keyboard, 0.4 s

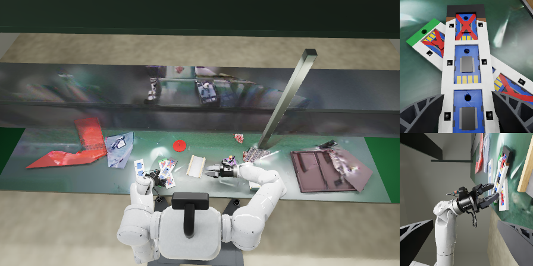R 40 1237 448, -100 0 0, 0 100 0, 81. L -264 1356 457, 27 83 49, 88 0 -48, 62. Camera 1377, 0 86 51, 100 1 0

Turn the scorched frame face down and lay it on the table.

R> x1 L> d4 r44 w3 i9 e7 j11 x15
